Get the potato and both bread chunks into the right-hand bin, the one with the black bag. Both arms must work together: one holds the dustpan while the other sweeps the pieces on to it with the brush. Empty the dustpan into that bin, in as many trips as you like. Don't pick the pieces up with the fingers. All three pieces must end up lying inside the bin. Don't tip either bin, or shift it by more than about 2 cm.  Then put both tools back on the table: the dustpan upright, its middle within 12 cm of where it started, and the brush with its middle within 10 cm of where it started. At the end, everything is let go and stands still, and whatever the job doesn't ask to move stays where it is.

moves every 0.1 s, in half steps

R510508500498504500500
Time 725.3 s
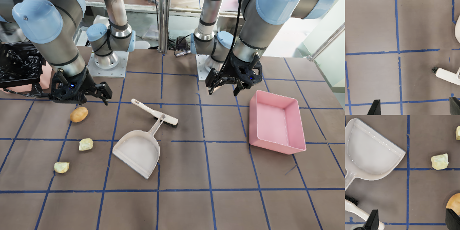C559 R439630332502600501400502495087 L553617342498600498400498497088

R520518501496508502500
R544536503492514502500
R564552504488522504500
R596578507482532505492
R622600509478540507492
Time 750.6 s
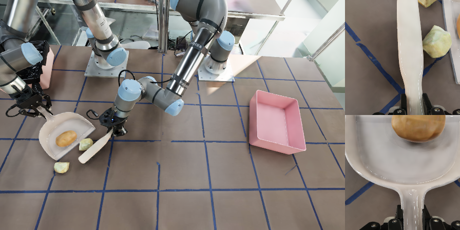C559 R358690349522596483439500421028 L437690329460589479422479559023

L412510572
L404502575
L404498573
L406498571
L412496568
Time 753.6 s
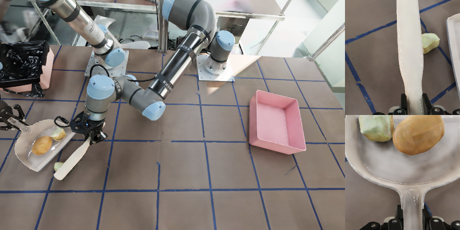C559 R338688330536591481454500411028 L422675312464589472413479545023

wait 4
R506498498504500506490 L498512502
R512496494508502512490 L500524502
R520502491511502518490 L498556502
R526506487513502524490 L500584502
R524512489511502522490 L498596502
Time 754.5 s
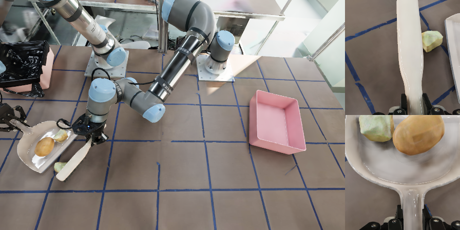C559 R340689329530594485454501411028 L422680312464589472413479545023

R520514491509502518490 L498598504502500498490
R514512492506500512490 L482578511
R508506496504500506490 L467558519
R504504498 L439536534
L415518546
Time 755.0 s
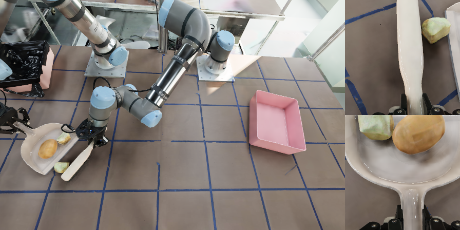C559 R342690328524596488454501411028 L419691314464589473413479545023

L398506553
L392502557
L392500557
L394498555
L403498551
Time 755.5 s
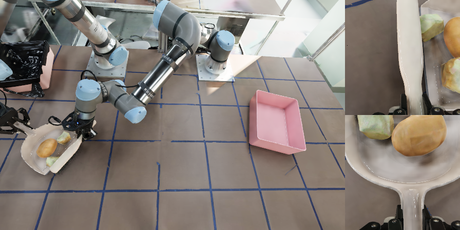C559 R342690328524596488454501411028 L404691322464589473413479545023

L409498549
L429498538
L447498531
L465498519
L480500511
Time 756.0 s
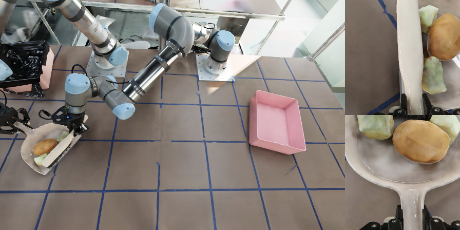C559 R342690328524596488454501411028 L394691327464589473413479545023

L496490504
L508482496
R496496504494500494490 L528454487
R490492506492500486490 L547426475
R484472510487500476490 L561406468
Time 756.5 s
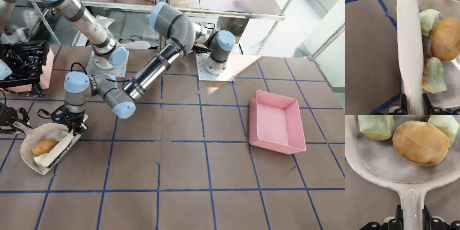C559 R342690329527596487454501411028 L396687326465589473413479545023

R478452513483500470490 L569398466
R480418509485500474490 L561408470
R484388506489500480490 L553422473
R490376504492500488490 L539442481
R494372502496500494490 L526460489
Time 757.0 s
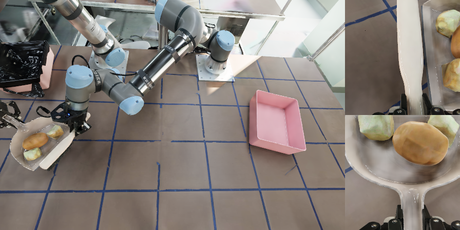C559 R339678330538591481454501411028 L404675322465589473413479545023

R498394500 L516474492
R500414500 L508484496
R500442500 L504490498
R500464500 L502492500
R500480500 L500494500
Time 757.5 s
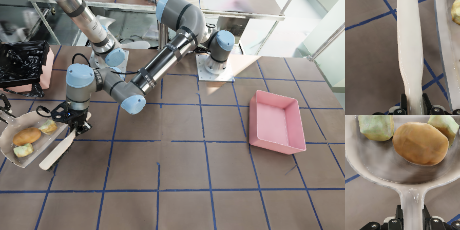C559 R339667330539590481454501411028 L406673321465589473413479545023

R500488500 L500494502
R500494498
hold
hold
hold
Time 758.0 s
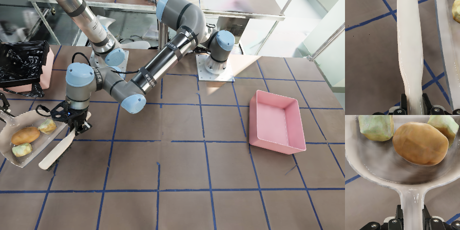C559 R339665330539590480454500411028 L406672321464589473413479545023

hold
hold
hold
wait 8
R500494510500504500490 L506502498500498500490
R497490518500508500490 L510502496500494500490
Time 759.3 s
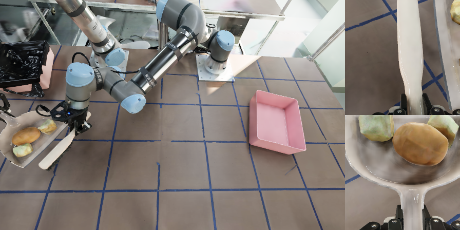C559 R339666330539590481453501412028 L406672321464589473413479545023

R497480546500522500490 L524502493500486498490
R492470570500534502490 L538500489500480498490
R489468612500552502490 L558498484500468496490
R488470644500566502490 L575498480498460496490
R485476676500580502490 L595500477498446494490
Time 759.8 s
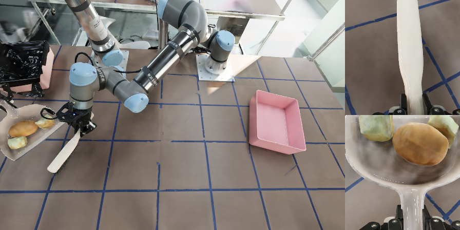C559 R338663343534590474437501423028 L412673319470590469408481534023

R484482696500590502490 L611500473498438494490
R484488710500596502490 L625500474500430494490
R486492718500600502490 L633500474500424494490
R486494722500602500490 L635500478500422492490
R486496722500604500490 L635500484500420492490
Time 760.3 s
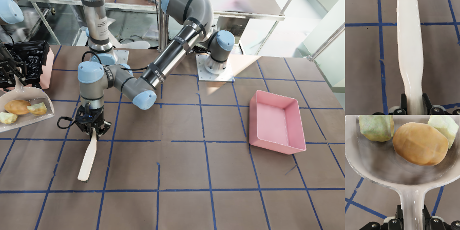C559 R335660374517591461407501462028 L430673316486591460401484499023

R486496724502604500490 L632500492500420492490
R486496724502604500490 L630500498500420492490
R486496724502602500490 L624500510500418492490
R486496726502602502490 L620500517502418492490
R486498724502602502490 L613500529502418492490
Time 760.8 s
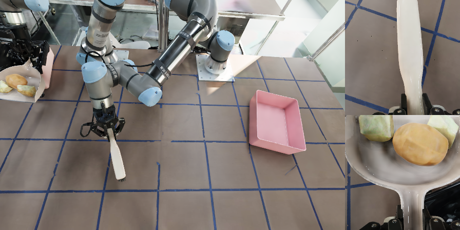C559 R332659408495591459401501515028 L448674316507591459410488458023

R486498724502602502490 L609500539502418492490
R488498716502600500490 L600500555502418492490
R488496710502596500490 L594500567504418492490
R489496690504586500490 L584500584504420492490
R489494672504578498490 L573500600504420494490
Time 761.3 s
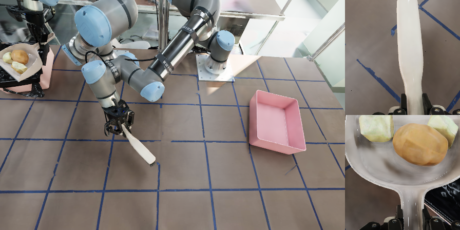C559 R330659440475591467421501561028 L463675324526591469435493424023

R486490638512564490490 L565500618504420494490
R483484612517554482490 L556500632506420494490
R476474573527538471490 L550500637506422494490
R469464545535528459490 L546500639506424494490
R464458517541516449490 L542506631506428494490
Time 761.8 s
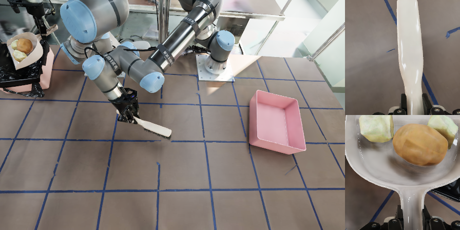C559 R328656455480597483440502580028 L471675343538591485471496404023

R458454499548510443490 L541510621506434496490
R452452485550504441490 L537518603504442496490
R449450477550502439490 L536524587504448496490
R443450468550500437490 L532536567504458498490
R437450462550498437490 L529544549504464498490
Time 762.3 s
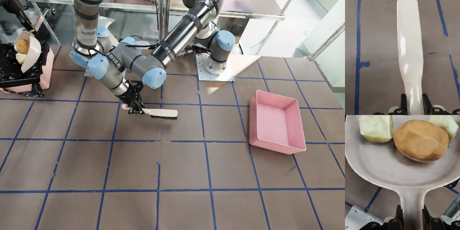C559 R322649453512599507443501582028 L477679358542591499500499400023

R429450454550498437490 L525550535502472500490
R421452448550498435490 L523554523502478500490
R418452444550498437490 L518554515502484500490
R416454440548498437490 L514556510502488500490
R422458444544498443490 L512556506502492500490
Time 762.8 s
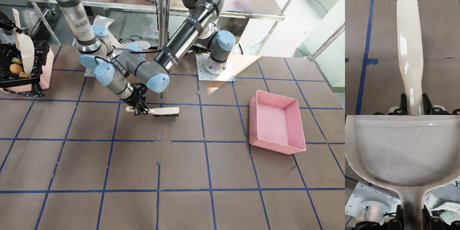C559 R311642446544585530442501582028 L480686361542591505511500401023

R427462448540498447490 L508554504502494500490
R443470460531498459490 L506544504
R457476471525498469490 L504536502
R471484481515500480490 L502524502
R482490489508500488490 L502516502
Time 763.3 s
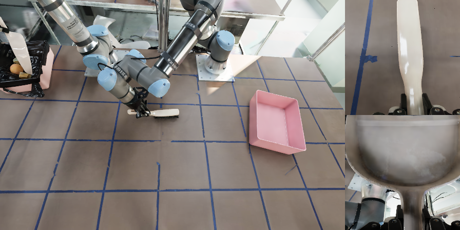C559 R303638440559568542442500581028 L480692362542591506513500401023

R490494494504500494490 L502510500
R494496498 L502506500
R496498498 L502504500
hold
hold
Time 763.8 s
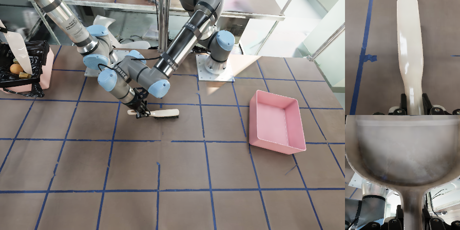C559 R302637440561567543442500582028 L480693362542591506513500401023

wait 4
R508494506498500504490
R514490510496500508490
R533474523487500520490 L502500502500500498514
R549458535479500529490
R569444544471502539490 L502498502500500498518
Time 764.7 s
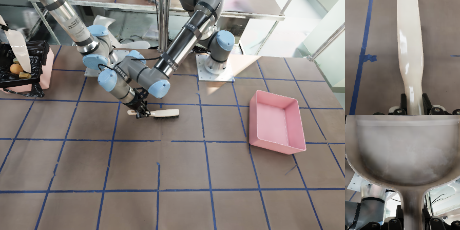C559 R305635442556572540442500581028 L480693361542591506513500401023

R583434550467502547490 L502498502500500498518
R595440535467500545490 L500498502500500500531
R604450519469498543490 L500496500500500500518
R615472483473496535490 L500494500500500500519
R625490452477494529490 L500490500500500500517
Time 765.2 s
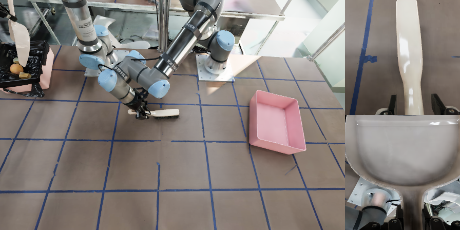C559 R319626446538588527442500581028 L481693362543590506513501401052

R640508418481492523490 L500478500500500500513
R653522394483492522490 L498464500500500500508
R664530379483490520490 L498442498500500500513
R670536369483490520490 L498424498500500500512
R674538365483490518490 L506416498498500502516
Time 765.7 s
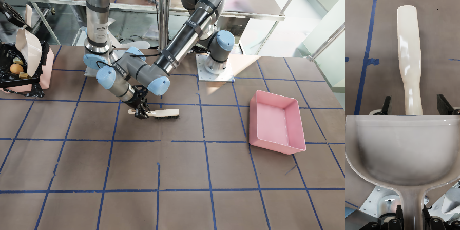C559 R341629430526594520438500579028 L481687362543590507513501401065

R676538363483488518490 L514412498498500502514
R678538363483488518490 L532420499498500502513
R678538365483488518490 L546430497500500500510
R680538365483488518490 L570444498500500500507
R682538367484490516490 L592458499
